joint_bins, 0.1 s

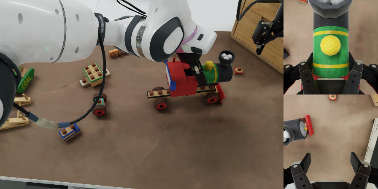R joints -44 -11 46 -113 5 105 0, 519 -322 251, 0 -1 -100, 5 -100 1, 80. L joints -21 26 -26 -99 -8 141 42, 528 -134 129, 8 -40 -91, -98 -21 1, 67. Camera -7 -2 703, 61 9 -79, 9 -100 -4

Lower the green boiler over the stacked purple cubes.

128 128 128 128 128 128 128 232 128 129 128 128 129 129 128 77
